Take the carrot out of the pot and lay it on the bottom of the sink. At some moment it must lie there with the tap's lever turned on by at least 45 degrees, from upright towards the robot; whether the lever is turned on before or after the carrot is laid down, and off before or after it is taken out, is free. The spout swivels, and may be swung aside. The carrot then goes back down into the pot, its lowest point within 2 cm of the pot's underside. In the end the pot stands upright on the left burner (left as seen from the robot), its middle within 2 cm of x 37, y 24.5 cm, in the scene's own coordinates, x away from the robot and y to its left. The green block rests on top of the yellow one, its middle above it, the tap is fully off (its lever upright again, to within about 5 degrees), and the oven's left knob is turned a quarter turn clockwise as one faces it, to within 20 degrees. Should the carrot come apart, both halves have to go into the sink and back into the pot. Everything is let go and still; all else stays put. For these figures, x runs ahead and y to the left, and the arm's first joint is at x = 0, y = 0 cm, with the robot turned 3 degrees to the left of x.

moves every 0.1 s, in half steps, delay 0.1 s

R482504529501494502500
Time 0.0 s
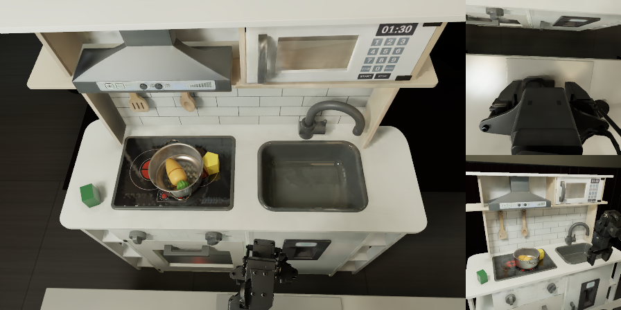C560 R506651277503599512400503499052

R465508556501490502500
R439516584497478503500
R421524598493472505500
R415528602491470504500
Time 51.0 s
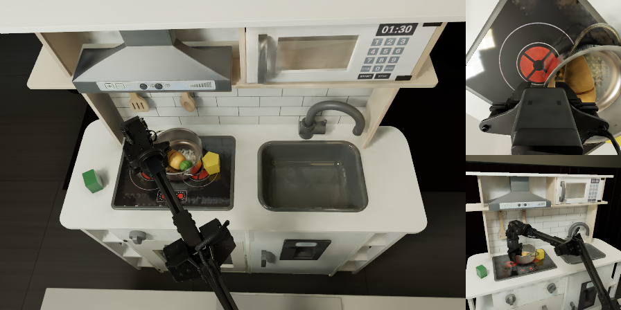C560 R448674341499600499422499438028

hold
R500500500500500500471
R500498500500500500471
R500500500500500500486
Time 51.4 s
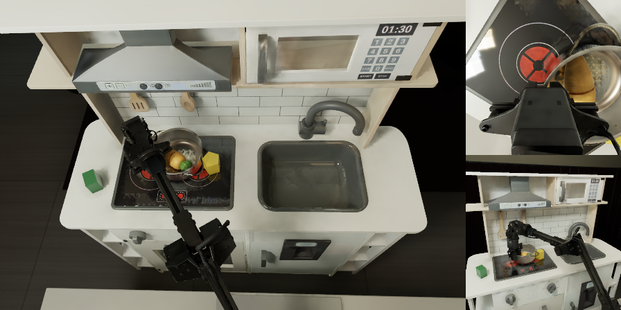C560 R448674341499600499422499438011

R500500500500502500493
R500500500500500500493
R500500500500500500493
R491490499
R482480499
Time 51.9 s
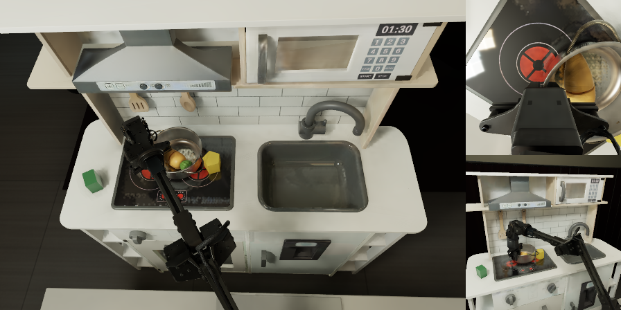C560 R448674341499600499422499437007

R483474501
R490466502
R496476500
R496486500
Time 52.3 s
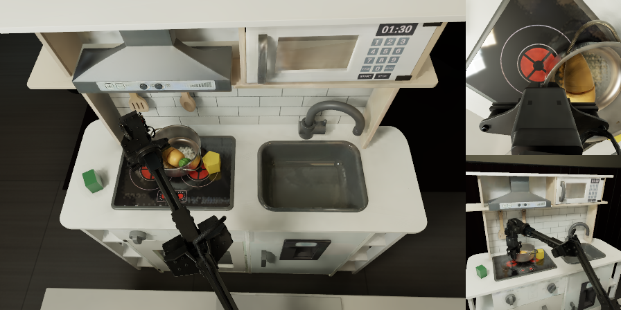C560 R448672342500600497422498438007

R497490499
R496492500
R497490499
R497492499
R497492499
R497494499
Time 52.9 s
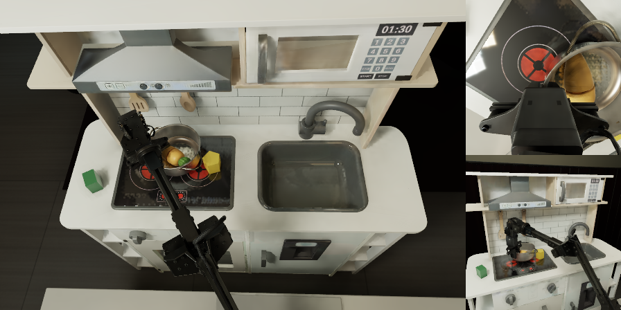C560 R448671342500600497421498438007

R497496499
R497496499
hold
hold
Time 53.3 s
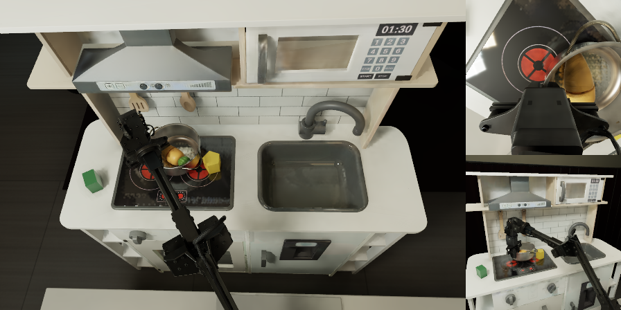C560 R448671342500600497421498438007

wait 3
R478496483501490502493
R457494468503478503493
R436500455503464503493
R428508447503456501493
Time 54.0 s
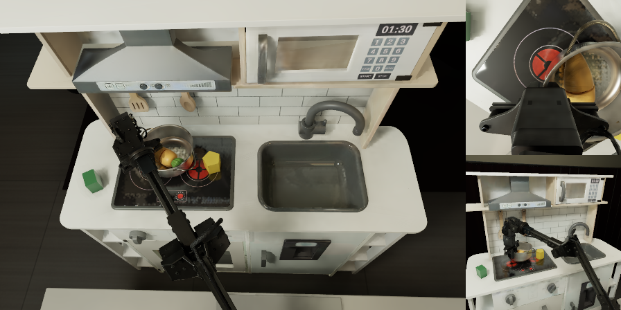C560 R443669339499600499426498432007

R452524463500470500493
R479532481497484499493
R495522493499492498493
R503510501
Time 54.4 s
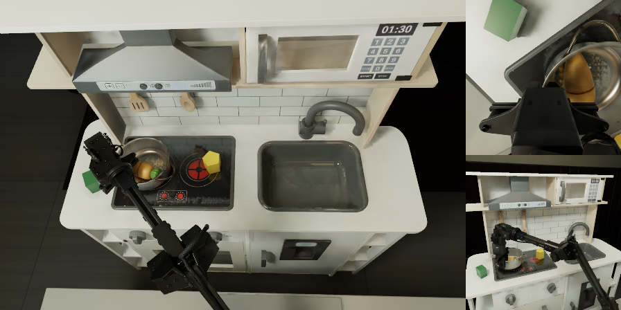C560 R433673332499600499441498420007

R503504503
R505504502
R506506504
R503504503
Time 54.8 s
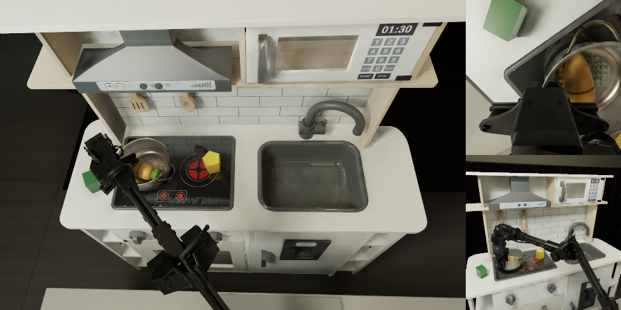C560 R433673332499600499441498419007

hold
hold
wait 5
R500500500498500501523
R502502499498500501523
